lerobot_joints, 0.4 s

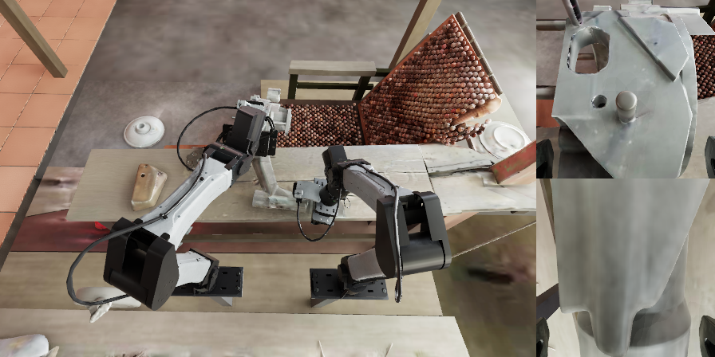R joints 10 84 42 -44 -14 -72, 217 -118 32, 1 25 -97, 99 -13 -2, 91. L joints -26 73 56 -22 -15 -12, 360 74 213, 78 -10 -61, -12 -99 0, 93. Camera -123 33 845, 48 0 -88, 2 -100 1
{"right_j1.pos": 10.3, "right_j2.pos": 84.0, "right_j3.pos": 41.8, "right_j4.pos": -44.5, "right_j5.pos": -14.2, "right_j6.pos": -71.8, "right_grip.pos": 93, "left_j1.pos": -25.7, "left_j2.pos": 73.1, "left_j3.pos": 55.8, "left_j4.pos": -21.8, "left_j5.pos": -14.6, "left_j6.pos": -11.8, "left_grip.pos": 95}

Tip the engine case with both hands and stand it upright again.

{"right_j1.pos": 10.7, "right_j2.pos": 84.0, "right_j3.pos": 41.8, "right_j4.pos": -43.4, "right_j5.pos": -13.9, "right_j6.pos": -70.7, "right_grip.pos": 92, "left_j1.pos": -25.0, "left_j2.pos": 74.1, "left_j3.pos": 55.6, "left_j4.pos": -21.8, "left_j5.pos": -13.2, "left_j6.pos": -10.7, "left_grip.pos": 96}
